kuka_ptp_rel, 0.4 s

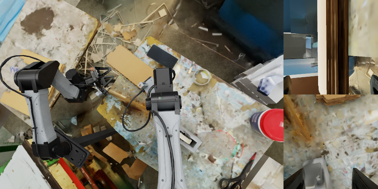R joints 34 136 113 -61 -5 -38, 392 11 180, 4 12 -99, 95 -31 -1, 55. L joints 31 161 49 83 62 110, 389 330 39, 80 -55 -23, -25 3 -97, 91. Camera 361 -26 807, 2 19 -98, 51 -85 -15

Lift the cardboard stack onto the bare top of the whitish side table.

R: GRIP(55.5)
L: PTP_REL {A1 -2.01, A2 1.87, A3 7.42, A4 -3.96, A5 2.05, A6 -1.81}
L: GRIP(91.8)
